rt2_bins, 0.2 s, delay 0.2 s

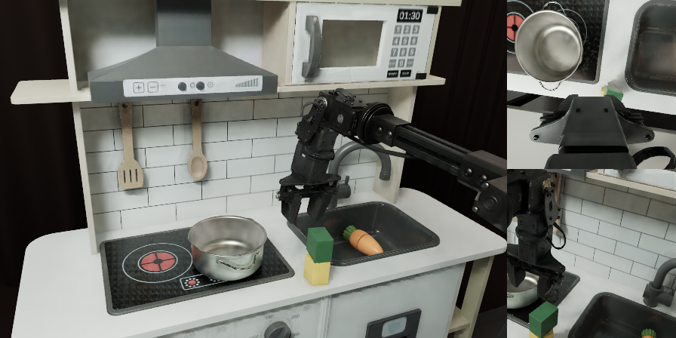R 273 40 174, 15 11 -98, 8 -99 -10, 33. Camera -191 332 455, 84 -39 -38, -41 -91 3

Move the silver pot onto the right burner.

0 146 135 120 132 126 131 91
